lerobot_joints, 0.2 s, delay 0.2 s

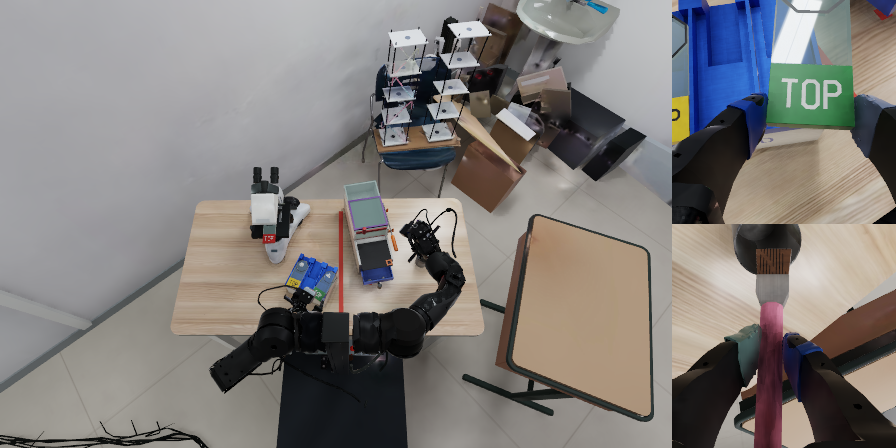R joints 65 45 -79 59 51 23 -68, 353 -318 161, 6 -34 -94, 70 -66 28, 13. L joints 28 -46 31 115 -20 13 5, 189 88 142, 70 -45 -55, -54 -84 -1, 46. Camera -167 -11 1354, 47 2 -88, 1 -100 -2
{"right_j1.pos": 65.2, "right_j2.pos": 45.2, "right_j3.pos": -78.6, "right_j4.pos": 59.1, "right_j5.pos": 51.3, "right_j6.pos": 23.4, "right_j7.pos": -67.9, "right_grip.pos": 13, "left_j1.pos": 27.9, "left_j2.pos": -45.9, "left_j3.pos": 31.0, "left_j4.pos": 115.3, "left_j5.pos": -20.1, "left_j6.pos": 13.0, "left_j7.pos": 4.6, "left_grip.pos": 46}

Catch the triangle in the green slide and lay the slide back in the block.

{"right_j1.pos": 62.1, "right_j2.pos": 41.6, "right_j3.pos": -72.3, "right_j4.pos": 52.2, "right_j5.pos": 42.5, "right_j6.pos": 30.1, "right_j7.pos": -66.3, "right_grip.pos": 0, "left_j1.pos": 36.4, "left_j2.pos": -47.1, "left_j3.pos": 20.2, "left_j4.pos": 109.8, "left_j5.pos": -28.3, "left_j6.pos": 13.2, "left_j7.pos": -4.3, "left_grip.pos": 0}
